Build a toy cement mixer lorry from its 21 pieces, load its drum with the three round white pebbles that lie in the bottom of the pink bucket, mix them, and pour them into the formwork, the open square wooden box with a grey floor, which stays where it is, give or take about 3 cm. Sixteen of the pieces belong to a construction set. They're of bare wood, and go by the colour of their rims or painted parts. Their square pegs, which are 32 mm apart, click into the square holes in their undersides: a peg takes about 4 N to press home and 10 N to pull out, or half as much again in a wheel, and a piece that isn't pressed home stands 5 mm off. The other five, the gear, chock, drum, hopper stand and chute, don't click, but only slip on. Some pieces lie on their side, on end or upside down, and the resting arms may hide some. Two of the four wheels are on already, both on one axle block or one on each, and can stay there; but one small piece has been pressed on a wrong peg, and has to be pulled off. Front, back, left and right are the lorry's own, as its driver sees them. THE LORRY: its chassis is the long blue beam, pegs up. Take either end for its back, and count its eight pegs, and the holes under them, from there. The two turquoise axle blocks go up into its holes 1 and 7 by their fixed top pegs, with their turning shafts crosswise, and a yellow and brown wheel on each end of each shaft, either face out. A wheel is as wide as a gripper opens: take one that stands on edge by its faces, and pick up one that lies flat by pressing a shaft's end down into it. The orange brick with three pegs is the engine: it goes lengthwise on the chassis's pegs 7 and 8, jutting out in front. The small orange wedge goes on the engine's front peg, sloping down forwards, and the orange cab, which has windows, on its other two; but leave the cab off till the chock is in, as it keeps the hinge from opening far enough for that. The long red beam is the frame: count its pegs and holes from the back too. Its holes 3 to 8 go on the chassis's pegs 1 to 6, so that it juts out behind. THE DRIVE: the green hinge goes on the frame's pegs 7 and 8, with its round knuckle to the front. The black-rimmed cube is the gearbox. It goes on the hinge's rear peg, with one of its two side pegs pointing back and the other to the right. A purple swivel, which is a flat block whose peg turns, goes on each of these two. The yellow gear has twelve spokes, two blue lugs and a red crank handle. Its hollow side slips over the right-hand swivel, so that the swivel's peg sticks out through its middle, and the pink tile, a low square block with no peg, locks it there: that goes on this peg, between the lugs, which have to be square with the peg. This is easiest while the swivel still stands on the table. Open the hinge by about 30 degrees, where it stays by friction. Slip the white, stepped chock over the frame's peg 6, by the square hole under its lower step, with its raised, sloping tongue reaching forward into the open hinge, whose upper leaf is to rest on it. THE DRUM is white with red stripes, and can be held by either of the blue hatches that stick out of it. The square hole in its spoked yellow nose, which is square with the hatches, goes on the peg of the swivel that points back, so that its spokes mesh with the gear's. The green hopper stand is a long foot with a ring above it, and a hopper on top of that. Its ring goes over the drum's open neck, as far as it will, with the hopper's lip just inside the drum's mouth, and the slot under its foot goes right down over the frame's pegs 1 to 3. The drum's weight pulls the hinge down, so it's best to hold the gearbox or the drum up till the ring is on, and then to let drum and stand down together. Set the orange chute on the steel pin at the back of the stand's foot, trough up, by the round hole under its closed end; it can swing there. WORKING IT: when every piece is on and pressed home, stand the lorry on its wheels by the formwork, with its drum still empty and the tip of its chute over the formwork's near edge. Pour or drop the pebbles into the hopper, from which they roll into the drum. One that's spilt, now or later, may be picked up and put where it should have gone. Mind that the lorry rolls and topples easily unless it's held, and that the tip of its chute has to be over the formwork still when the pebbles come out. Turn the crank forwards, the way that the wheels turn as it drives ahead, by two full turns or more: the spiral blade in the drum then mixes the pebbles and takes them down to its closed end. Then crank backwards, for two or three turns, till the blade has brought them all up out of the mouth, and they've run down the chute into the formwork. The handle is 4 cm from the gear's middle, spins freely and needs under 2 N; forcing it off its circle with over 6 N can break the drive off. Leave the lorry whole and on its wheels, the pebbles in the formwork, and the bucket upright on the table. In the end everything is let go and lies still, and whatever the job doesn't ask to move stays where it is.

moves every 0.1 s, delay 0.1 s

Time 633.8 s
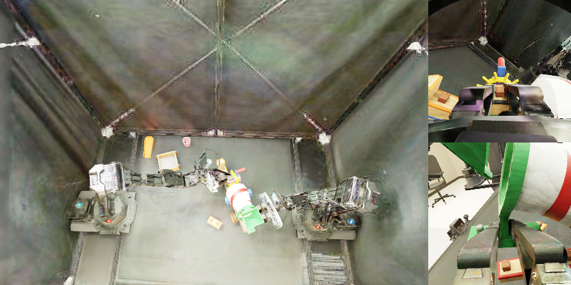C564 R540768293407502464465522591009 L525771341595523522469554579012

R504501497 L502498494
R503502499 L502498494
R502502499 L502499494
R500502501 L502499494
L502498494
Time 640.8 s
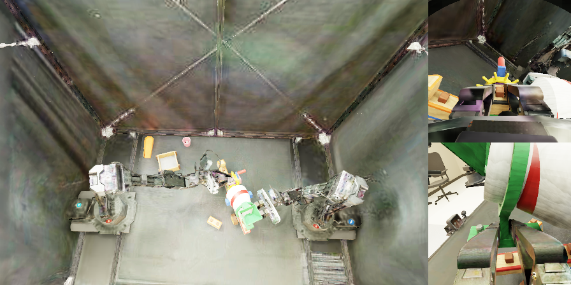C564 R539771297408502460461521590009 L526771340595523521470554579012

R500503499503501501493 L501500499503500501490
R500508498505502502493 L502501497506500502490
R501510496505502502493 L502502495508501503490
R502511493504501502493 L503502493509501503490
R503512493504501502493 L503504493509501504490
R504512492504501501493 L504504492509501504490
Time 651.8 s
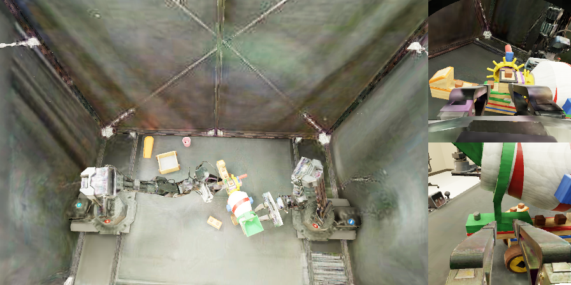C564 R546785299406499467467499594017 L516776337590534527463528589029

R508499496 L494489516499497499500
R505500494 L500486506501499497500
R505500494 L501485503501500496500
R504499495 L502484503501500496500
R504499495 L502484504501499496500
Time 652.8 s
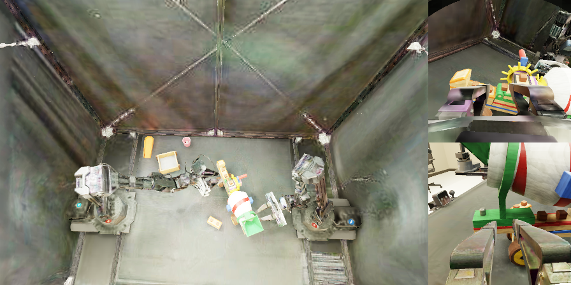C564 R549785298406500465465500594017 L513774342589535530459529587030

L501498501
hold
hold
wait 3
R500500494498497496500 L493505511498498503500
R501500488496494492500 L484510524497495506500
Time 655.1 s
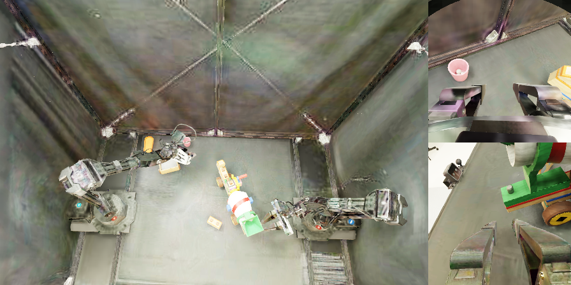C564 R556786287416542465476529593017 L476786379556569546421526556044

R502491486505500497500 L457516512493490510500
R501490485504500497500 L456515510493490510500
R499488485503500497500 L456514509493489509500
R498486484502500497500 L456514508492489509500
R496484483502501497500 L456513505492489508500
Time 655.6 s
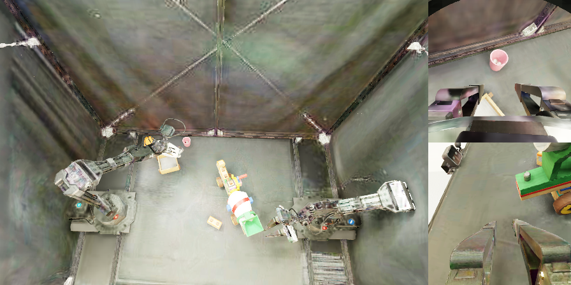C564 R561786281421553468477523595017 L457790386537580547410519539049

R495484482502502496500 L454513504492488508500
R494483481502503495500 L455513502492488508500
R493483481502505495500 L455513499491488508500
R491482481504507495500 L454512498491488508500
R491482481505506495500 L455511497492488507500
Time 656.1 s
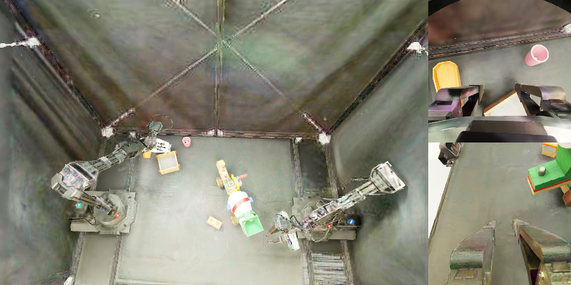C564 R561784275426563476486520597017 L438793389521587544403512522049

R489481481506509495507 L455512496492487507500
R488480482506513494507 L455513494491487508500
R489482484505511496505 L465512494492490507500
R488481484504513496509 L475519496494493505500
R485481485505517495508 L482526500495495503500
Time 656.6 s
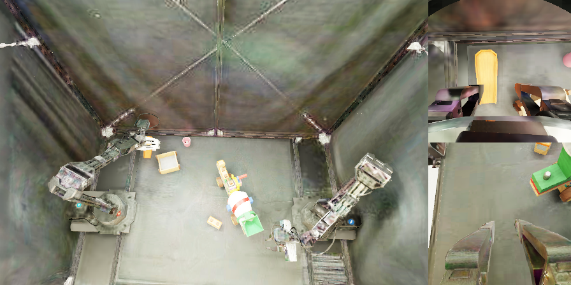C564 R559780271430572495503509600026 L423795389507592539400505506049

R483479483505519496510 L488524498495496502500
R482479484505520497506 L492518495496497502500
R481478485504521498508 L496513493496499502500
R481479486503522498505 L497511493497500502500
R480478487501522499510 L498511493497499501500
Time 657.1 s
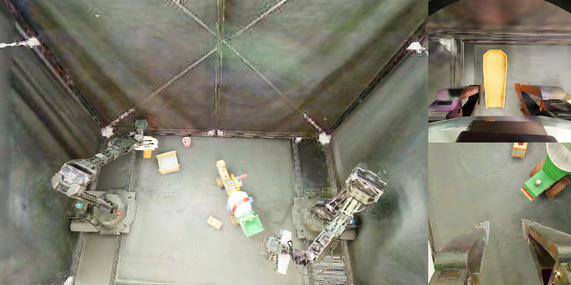C564 R552775267439575524533497594037 L420798391505592538400504503049

R480478487500522499508 L498511493497499501500
R478478488500522499508 L498508495
R477477489499523500505 L499505496
R476476490497524501507 L500503497
R475476490496524501506
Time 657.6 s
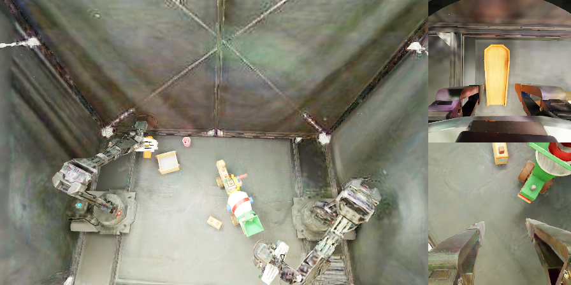C564 R546770264451576543559492581048 L419800389504593536400504502049

R475476491496522501500
R478477492496519502500
R482479492496515503500
R488483493496510503500
R489483493496508503500
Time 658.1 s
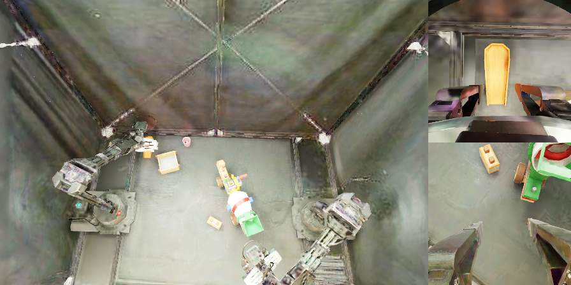C564 R537765262466578553579493561051 L419801389504593536400504502049

R489484494496508503500
R488484495496508503500
R489484495496508503500
R489484495496508503500
R490483495496508503500
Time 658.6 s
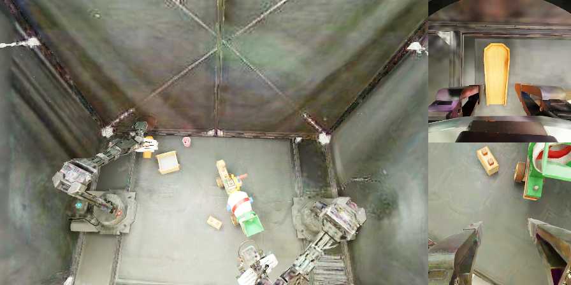C564 R534764261471579554584494554051 L419801389504593536400504502049

R491484496496506503500
R493486496497504503500
R495487496497503503500
R497488496497502503500
R497488497498501504500
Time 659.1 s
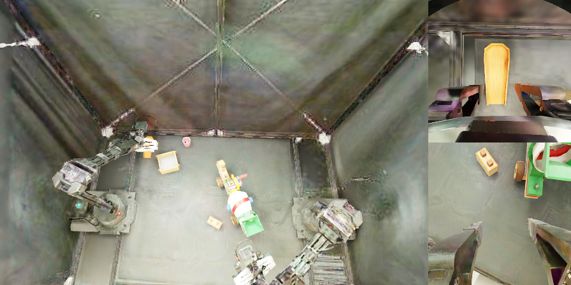C564 R533762261475580555587494549051 L419801389504593536400504502049

R497488497498501504500
R497488497498501504500
R497489497498501503500
R498491498
R499493499
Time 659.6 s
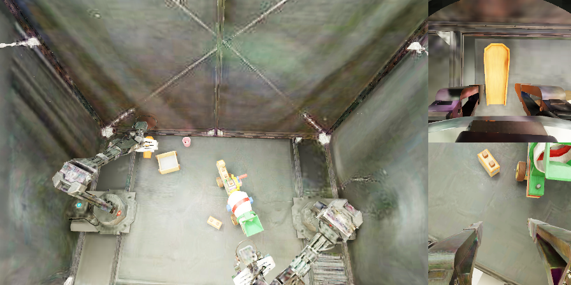C564 R532761260474580554588497548051 L419801389504593536400504502049

R501496499
R500497500
R500498500
hold
hold
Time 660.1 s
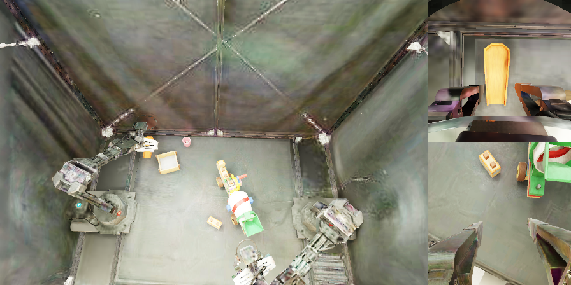C564 R532760260473580554588498548051 L420801389504593536400504502049

hold
L498502503
L497504504499500501500
L497503505
L496503506
L496504507
L497504508
L498505507
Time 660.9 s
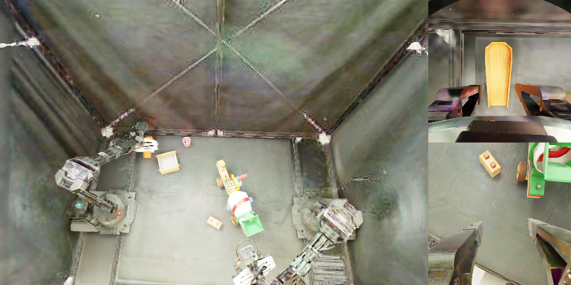C564 R532760260473580554588498548051 L419803389503594534400503502049

L498505508
L498506508
L498503506
L499503506
L499505507
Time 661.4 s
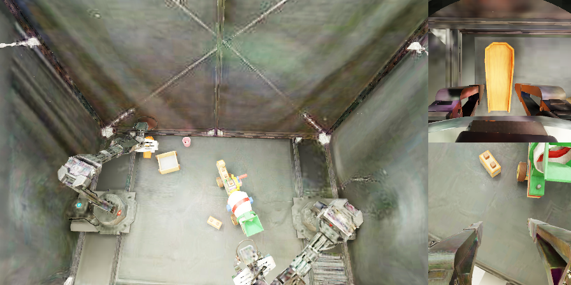C564 R532760260473580554588498548051 L418806390503594534400502503049

L499506508
L499504507
L499501506
L499499505
L498498505
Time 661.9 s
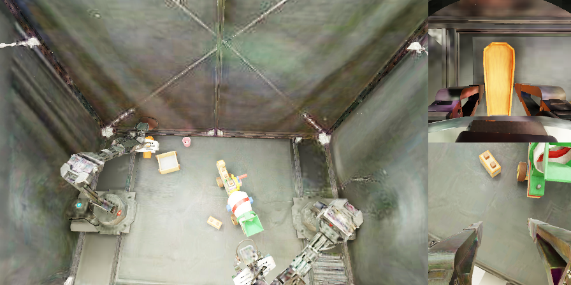C564 R532760260473580554588498548051 L419808391503594534400502503049

L498498505
L499499503
hold
hold
hold
L500500500500500500460
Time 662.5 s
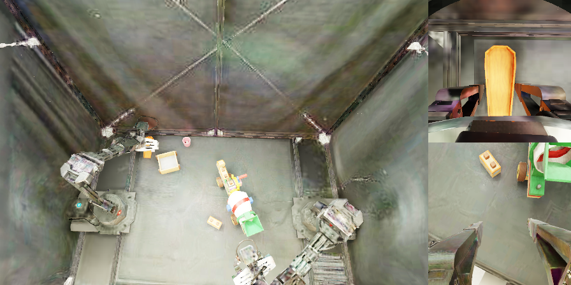C564 R532760260473580554588498548051 L418808392503594535400503502049

L500500500500500500460
L500500500500500500460
L500500500500500500460
L500500500500500500460
hold
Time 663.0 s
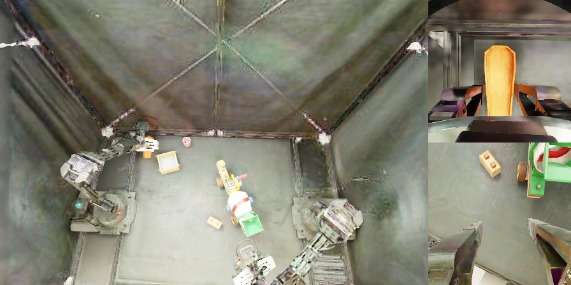C564 R532760260473580554588498548051 L418808392503594535400503502042

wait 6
R507499501498493496500 L501485500
R514498502496487492500 L502470500
R514499503497489492500 L502471501
R514501505497490492500 L503467501
R515503505497489492500 L504462500
R515503505497489492500 L505460500
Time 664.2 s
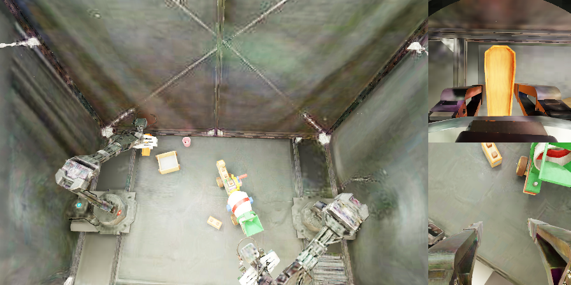C564 R537757260472586543578493563051 L418797393502594534400502501042

R516503505497488492500 L510460497500500499490
R517504505497487492500 L514459494
R515503505497489493500 L515463493499500498490
R516504505496488493500 L524473491498499498490
R517504505496486492500 L534481488496498498490
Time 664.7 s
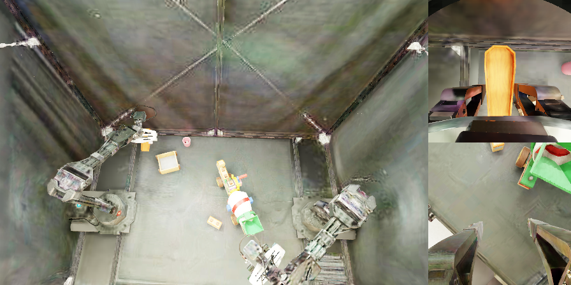C564 R543756260474590534565491575051 L422783391503594533400503499042

R516504504496488493500 L535486487497499498490
R516505503497488494500 L536492486496499499490
R516506503497488495500 L537497485496498499490
R516506503496487495500 L539498483496498500490
R516507502496487494500 L540498480496498500490
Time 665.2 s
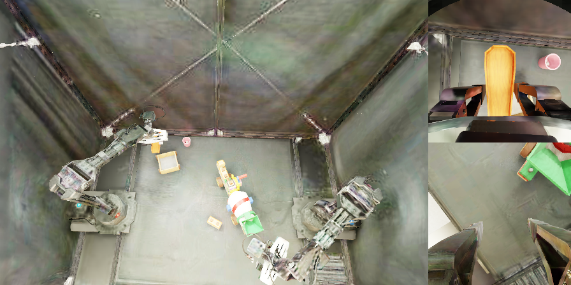C564 R550755261475594521546493589051 L438779385504596527400506493042

R517506502496487495500 L538499479496498501490
R517507502496487495500 L538499478496498501490
R517507501496487496500 L537499476497498501490
R517508502496487496500 L535499474497498501490
R517507501496487496500 L535498473497498501490
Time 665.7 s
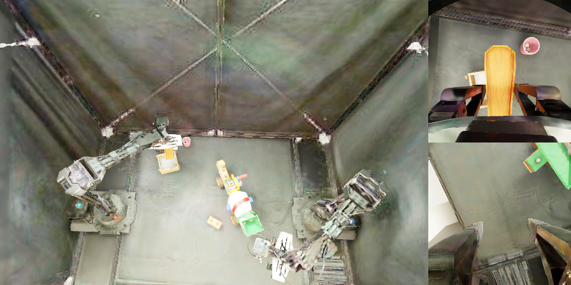C564 R557755261476597508526498597051 L454779375502598521401505487042

R516508501496487497500 L533498471498498502490
R517509500496486497500 L532498469498498502490
R516509500496486497500 L531499468498498503490
R516509500496487497500 L529499467499498503490
R516509499496487498500 L527499467499497503490
